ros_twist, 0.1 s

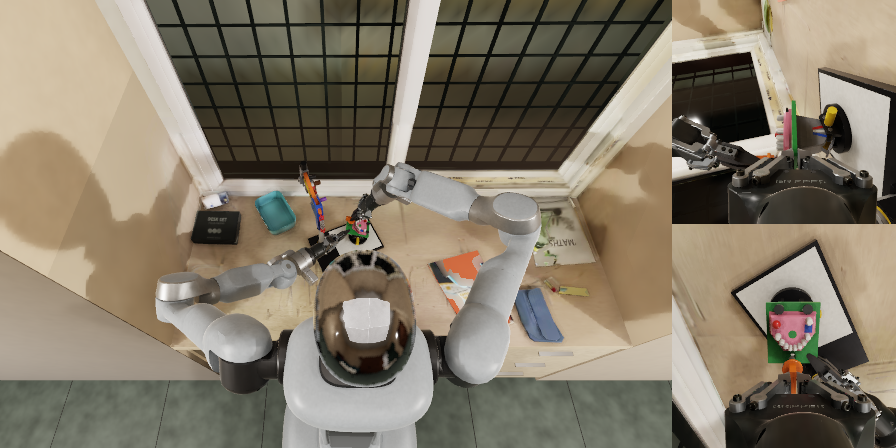R 555 -8 141, 5 48 -88, -99 11 0, 8. L 526 7 94, 63 -76 -18, 2 25 -97, 6. Camera -151 26 1309, 50 2 -86, 0 -100 -2

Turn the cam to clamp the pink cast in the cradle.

right_twist: {linear: {x: -0.002, y: 0.009, z: -0.012}, angular: {x: 0.00, y: 0.00, z: 0.00}}
right_gripper: {position: 0.000}
left_twist: {linear: {x: 0.000, y: 0.000, z: 0.000}, angular: {x: 0.00, y: 0.00, z: 0.00}}
left_gripper: {position: 0.000}
